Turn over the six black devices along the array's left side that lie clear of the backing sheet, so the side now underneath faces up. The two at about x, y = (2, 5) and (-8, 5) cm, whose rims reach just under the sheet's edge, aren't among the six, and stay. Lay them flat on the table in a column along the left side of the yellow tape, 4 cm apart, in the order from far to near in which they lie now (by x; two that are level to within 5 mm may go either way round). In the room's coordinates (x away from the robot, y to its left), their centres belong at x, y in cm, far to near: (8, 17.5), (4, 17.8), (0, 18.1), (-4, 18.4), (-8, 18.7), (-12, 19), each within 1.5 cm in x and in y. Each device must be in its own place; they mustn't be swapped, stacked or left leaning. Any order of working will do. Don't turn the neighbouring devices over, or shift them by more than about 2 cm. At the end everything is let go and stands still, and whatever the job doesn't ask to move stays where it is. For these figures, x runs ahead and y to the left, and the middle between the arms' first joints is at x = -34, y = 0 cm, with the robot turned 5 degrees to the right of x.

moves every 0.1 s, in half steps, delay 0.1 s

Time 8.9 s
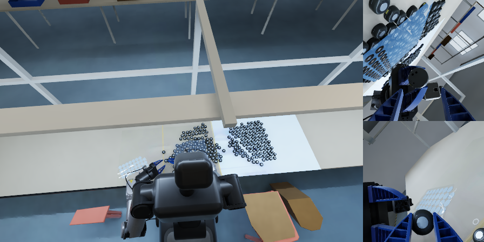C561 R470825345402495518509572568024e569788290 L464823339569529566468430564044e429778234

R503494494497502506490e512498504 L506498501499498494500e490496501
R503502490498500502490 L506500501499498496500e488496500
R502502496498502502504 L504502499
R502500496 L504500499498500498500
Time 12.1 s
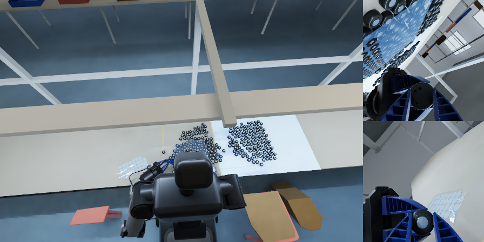C561 R470822342402490519505574567024e573787290 L471822342569526567463433564024e428779235

R502500500498500500513 L502500500500500500494
R507502505501500496508 L492506503501502504504
R513506510505498493500 L481512506503504510500
R515512512510494487500 L474516511507510521500
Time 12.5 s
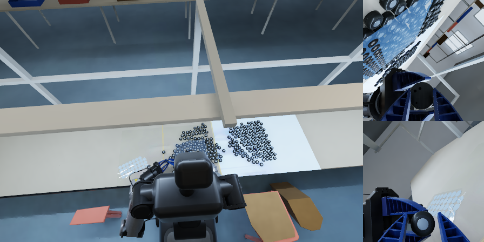C561 R471822343402492519507574567036e575786291 L469824342569528567466431564024e426778236

R508514513512490483500 L478518513511514528500
R506512513512490481500 L480516516512514530500
R504514513512490481500 L480516516512514530500
R505514511514490484500 L482516516512514530500
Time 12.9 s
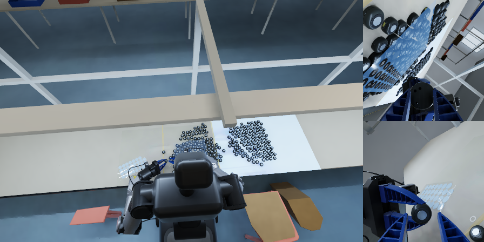C561 R473825345401503511510567574036e578784297 L465827344569538562488421561024e421778240

R504514513514490482500 L482516518512514530500
R502514512512490481500 L484516516512514530500
R502514512514488482500 L486516518512514530500
R502516512514488482500 L486516516512514530500
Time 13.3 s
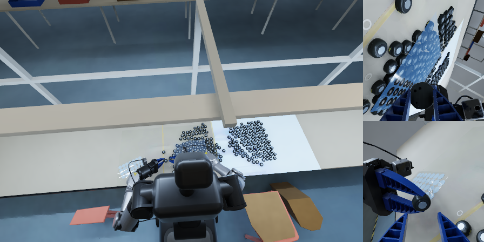C561 R473829347401515504513558581036e581781303 L461832347566548559512417554024e417778244

R502514514512490481500 L486514518512514530500
R502514512512490483500 L486514516512514530500
R503514510514490484500 L486514518512514530500
R502516512514490482500 L486516518510514530500
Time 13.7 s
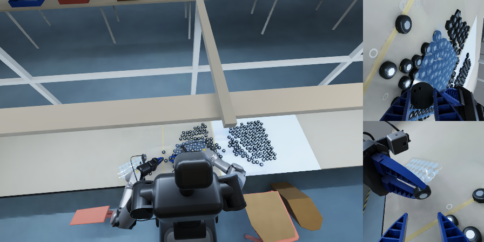C561 R473832349404528499513549586036e582777310 L458835350560557557536418544024e413778248

R500514512514490482500 L488516519512516530500
R500514512514490482500 L488516519512516530500
R501516510512488481500 L486516516512514530500
R500516512512488483500 L486516518512514530500
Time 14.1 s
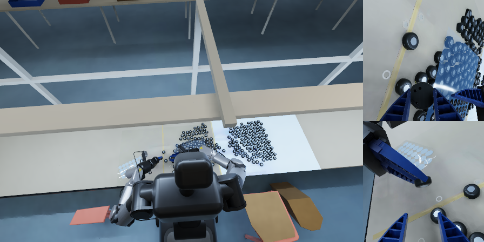C561 R473836351409541495512539591036e582773317 L455839354552565556558425532024e411778251

R502514514514490484500 L488516517512514530500
R504518515514492482500 L488516519512514530500
R502516512514490482500 L488518517512514530500
R501514510512488483500 L488516519511514528500
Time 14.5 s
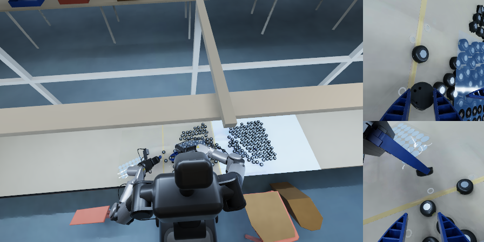C561 R473839353415553493510528595036e580769324 L451843357542570557577439518024e411778254

R501512510512490483500 L492516515509512525500
R501510510507494489500 L494510511508508517500
R499506506509492489500 L497510510508510517500
R501512506512492483500 L491514511511512526490
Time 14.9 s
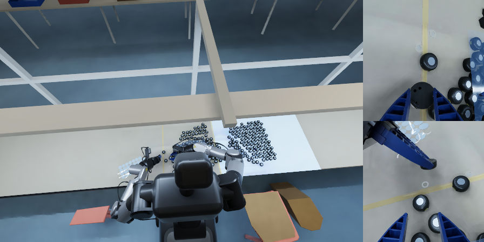C561 R474842355422562492507521597036e578765329 L449846359535573558587451508024e412779256

R498504504509494491500 L497508508506506517504
R499502504507492491500 L499506506506508517500
R503508504510490483500 L497506508511512526500
R499504508512490483500 L499508508511512526500
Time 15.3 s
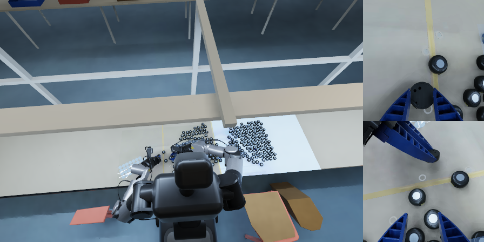C561 R474844356429570493503514599036e575761333 L448848360527575561594467499024e414781256

R496502503512490487500 L499508506509512521500
R498504502509492489500 L497508506508508517500
R496504501507494491500 L497508506506506517500e521510497
R496504501507494491500 L498510504506508517500
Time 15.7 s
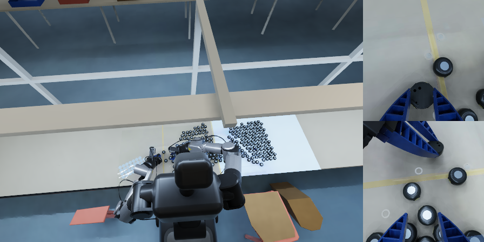C561 R474845357435576494499507600036e571757337 L447849362520574564598482490024e416782256

R498504500507492491500 L498510504504506515500
R498504500505494493500 L496510501504506513500
R498504502505496495500 L498508502505506511500
R500504502505496495500 L496508501503504508500e521508495
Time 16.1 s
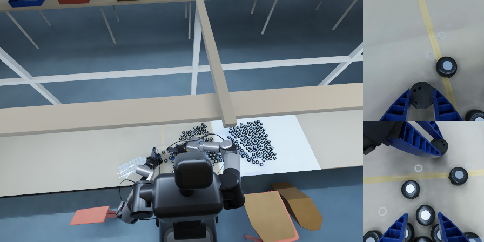C561 R473846357440580495496503600036e569755339 L446850363516574566598492485024e419783255

R500506502503496494500 L500508502503502508500e525510495
R500506502503496494500 L496510503503500508500
R500504502 L498508502
R500502502 L500506500
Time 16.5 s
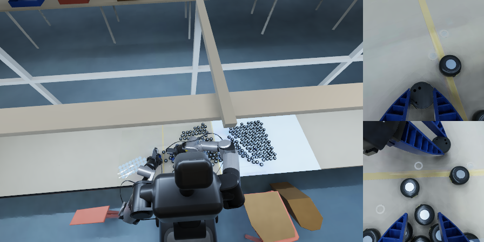C561 R473847357443582495493501600036e567754340 L446852363514573567598498483024e422785254

R502504502502500498500 L498506502500502502500
R502506502 L498510502501502504500e523510497
R498506502502498498500 L498508504e529512494
R498504502 L498506500
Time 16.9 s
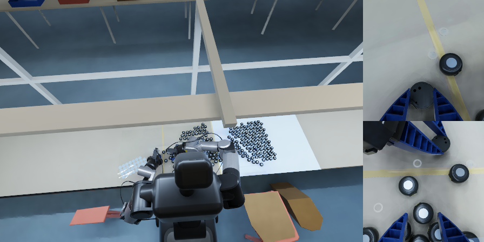C561 R474848358444583496493500600036e566754340 L446853363513573567598500481024e424785254

L496502501
hold
hold
hold
R496508501 L500502500500500500514
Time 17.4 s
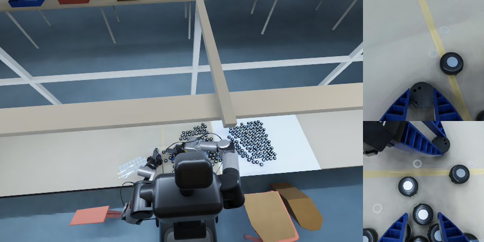C561 R474848358444583496493500600036e565754339 L446854363513573567598500482024e425786254

R492516501 L500504500500500500514
R492518497 L500502500500500500509
R494518497
R496518498 L502488498497498494506e511504495
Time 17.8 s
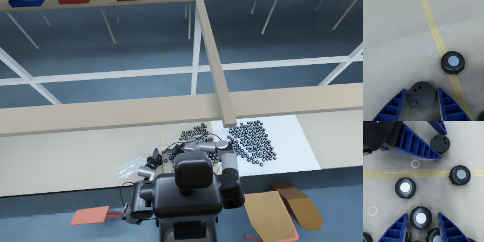C561 R472851358444583496492499600036e563756339 L446854363513573567598500482037e425786254

R498518498 L504478497496494487506e509502495
R498510498498502500481 L503474494493488477500
R498504498498502500481 L506478489488486470500
R498500498498500502490 L501478490488484470500
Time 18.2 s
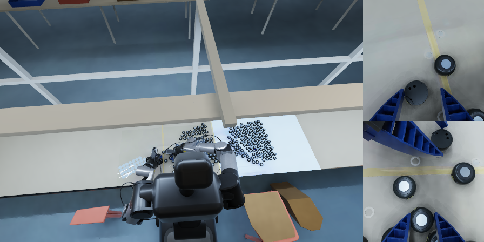C561 R472853358445583496493500600024e562757338 L447850361520575563598483489042e425785253

R500500500500500502493 L505476491488484468500
R498490498495504505493 L506478489488484468500
R499478496493506509494 L504480486488484468500
R499472496488512519504 L506480485486484468500
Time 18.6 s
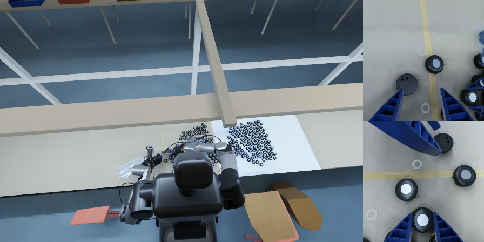C561 R472851357442581495494502600024e564759337 L450845359532574560591458503042e422784253

R497472494481516526500 L504480486486484468500
R501476494478518527500 L506480487488484468500
R501476494478520527500 L506482485488484468500e507500491
R503478494478520527500 L506484483486484468500
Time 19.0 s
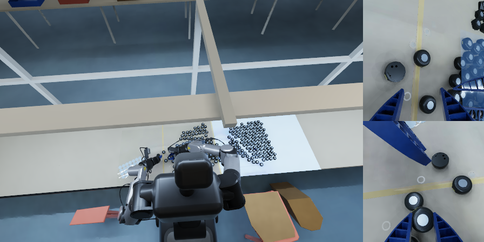C561 R470845356426567492503516599024e571763332 L452841356543570557577439518042e421783251

R501478492478518527500 L506484485486484466500
R501480492478520527500 L506484485486484466500
R499478492478520527500 L506484485486482468500
R497478490478518529500 L508484485486484468500
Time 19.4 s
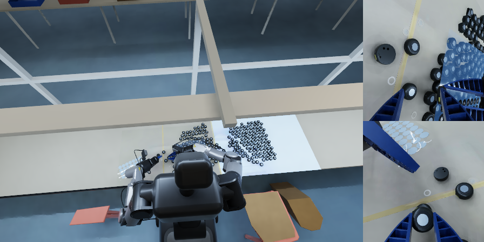C561 R470840354413549493510531594024e576771323 L454837353553563556556424533042e422783250

R497478490478518529500 L508484483486484466500
R497480490478520527500 L508484485486484468500
R497478490478518527500 L508486483486484468500
R498478488478518529500 L508484485486484466500
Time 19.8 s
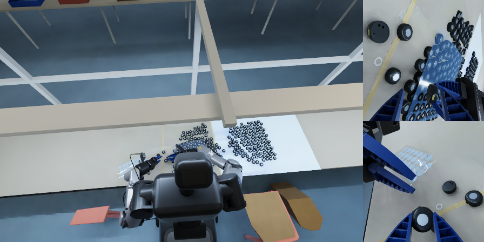C561 R469835351404529498512547587024e576778313 L456833350562554557532417545042e424783247

R497478492478518527500 L508484483486484466500
R497480490478518527500 L508484485486484468500
R497478490478518529500 L508486485486484468500
R497480490478518527500 L510484485486484466500
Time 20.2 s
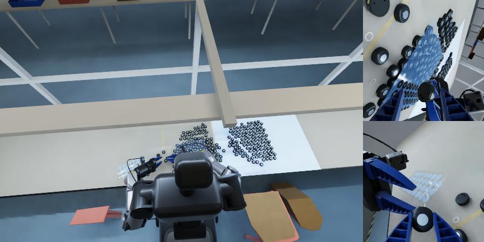C561 R468829349401508507510562578024e573783304 L458829347567544559505417556042e427783244

R497480492478518527500 L510484483486482466500
R497478490481516524500 L510482485486484468500e503490476
R497480490486512518500 L510482485484484468500e497488477
R497476490492508513500 L512484485484486468500
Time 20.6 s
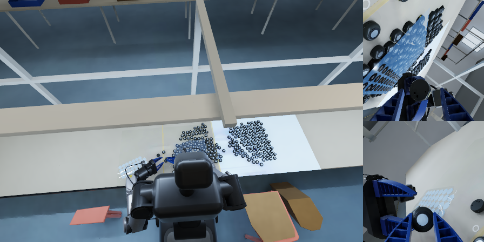C561 R467825347402493517507573568024e569786296 L461824344569533564477426563042e430783240

R495474491495506509500 L511482489486486466500
R498484498496504503500 L507490495492490481500
R502494502 Le495494493
Le488494496
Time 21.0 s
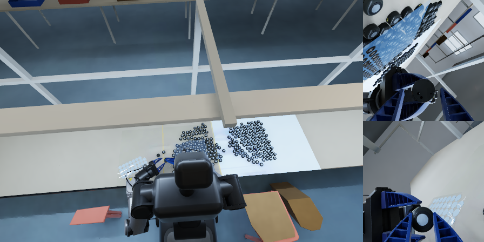C561 R466821346403490520506575566024e569787293 L462822343569527568462434565042e432782238

R502502498 L502502496
R502502498
hold
hold
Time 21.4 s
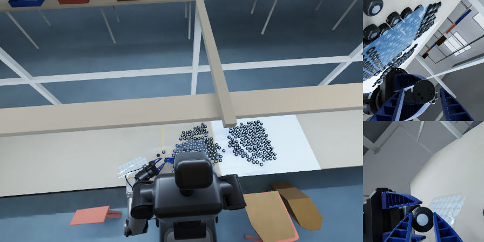C561 R466821346403490520506575566024e569787293 L462822343569527567463434565042e431781238

R504502501
R504502501
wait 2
L507500507
L516500516
L520496517
R500500500500500500490 L521494513e487500506
L513494508e481496504
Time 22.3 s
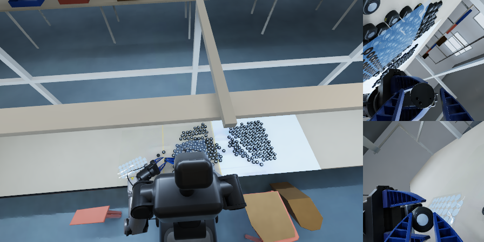C561 R466821346403490520506575566024e570787293 L465822345569527568462434565042e431782239

R500500500500500500504 L510496501
L506498503500502498475
R500500500500500500490e504496513 L504498502500502498475
Re504496513 L502498502500500500486
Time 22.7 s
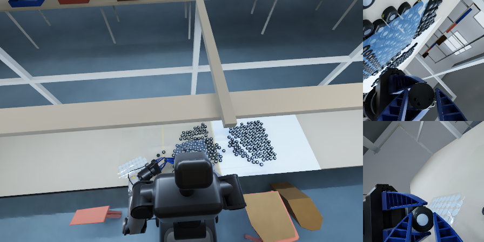C561 R466821346403490521506575566024e570787293 L467822346570526567463434565025e429781239

R498502498502498500504 L500498502500500500493
R500502500502498500514 L500498502500500500493
R500502500500500500513 L500500502500500500493
R503504508501498496508 L490506501503502504490
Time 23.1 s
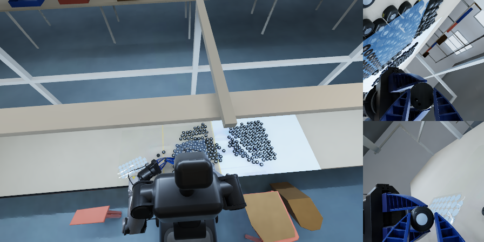C561 R466822346403490520506575566035e571786295 L467822346570527566463434565025e428781239

R506508517503496490500 L482510502505504511490e475494507
R503512523506492483500 L477516505507508521504e466492512
R497512520507488477500 L483518504511514528500
R493512519509488475500 L483520506512514530490
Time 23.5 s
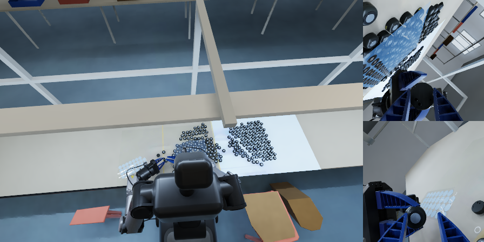C561 R467825349401501515511573568036e574784300 L463825346570533564477426563025e424780241

R493512519511488475500 L483520506512514530490
R491512519511486475500 L485520508510514530504
R491512519511486475500 L485520508512514530500
R491514519511486475500 L487518508512514530490
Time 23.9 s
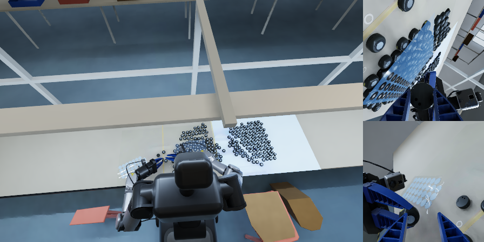C561 R466828353402519507518565574036e577779310 L459830347568543560501418558025e420780243

R491514519509486475500 L487520508512514530490
R491514519509486475500 L487518510512516530504
R490514519511486475500 L487520508512514530500
R490514519512486473500 L487518510512514530490
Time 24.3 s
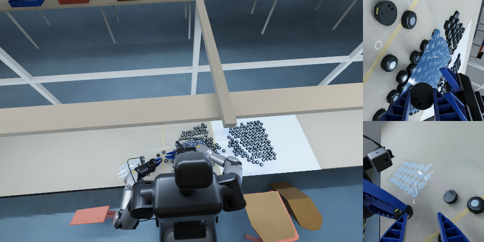C561 R464832356407536499522557579036e575772322 L456834348563553557525417549025e417779246

R491516521512486473500 L489520509511514528490
R493516521513486475500 L489518511512514530504
R493518521511486475500 L489520509512514530500
R488516519509484475500 L491520509512516530490
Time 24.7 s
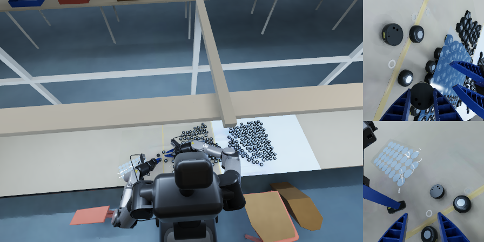C561 R463836360416554494524548585036e570763332 L453839349556561556548421539025e415779248

R488514519511484475500 L489520509512516530490
R490514519511486477500 L491518509513514528504
R490516517511486477500 L491518509511512526500
R493510511508490485500 L495510505508508517490
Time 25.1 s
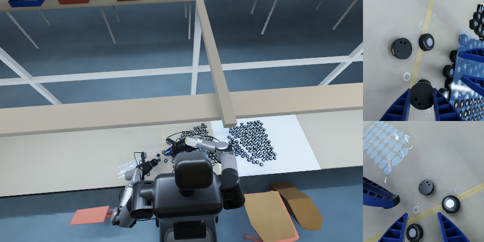C561 R462840364427568490523538590036e560756338 L451844351548568555567431527025e414779249

R493506509508490485500 L495510505510510519490
R496512512509488479500 L495514505511512526504
R491504509508490487500 L499508504506508515500
R493504507508490487500 L501504504508508517490
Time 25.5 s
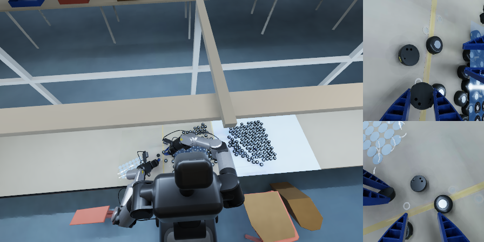C561 R460841366435575489520531593036e551752340 L450846351543571556577439518025e415779249

R499510508509488479500 L495508505511512526490
R493504509511486477500 L499506504513514528504
R495504507513484477500 L499506504512514530500
R495504507515484478500 L502506502511514528490
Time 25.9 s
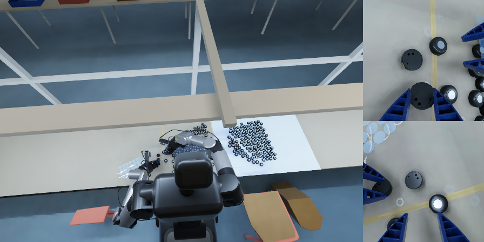C561 R461844367449585489516521596036e542748341 L448848352532574559590457505025e416780248

R495504507517484480500 L502506502511514528490
R495504507520486488500 L500506502513514528504
R495504507523488495500 L502506502513514528500
R496504503519496507500 L500508502510514530490e534510486
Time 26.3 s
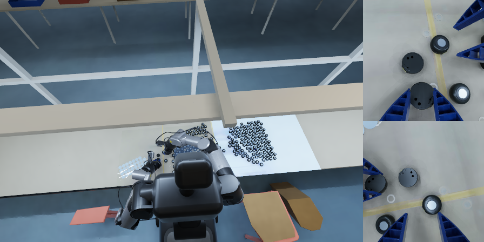C561 R460845368458591498508506599036e537745341 L447850353522575562597478492025e420781246

R497504506514504518500 L502506502513514528490e538512487
R504504501506502513500 L502502500506506515504
R504506497501502506500e522514501 L500504498501502506500
R498506502501504506500e517518496 L498504504505502507490
